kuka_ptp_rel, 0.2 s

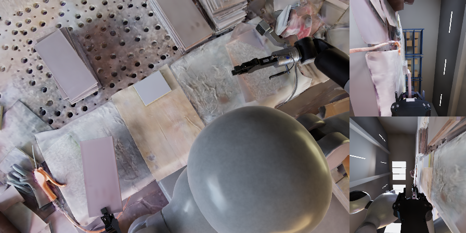R joints -36 69 8 -92 99 56 66, 288 -257 205, 25 97 0, 1 0 -100, 34. L joints 74 12 -21 -96 -103 21 -66, 100 390 105, 100 -2 -1, 1 1 100, 10. Camera 134 84 1100, 13 -8 -99, -50 -87 0

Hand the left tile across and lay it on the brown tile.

R: GRIP(33.6)
L: PTP_REL {A1 0.14, A2 0.17, A3 0.06, A4 -0.21, A5 0.00, A6 -0.06, A7 0.01}
L: GRIP(0.0)
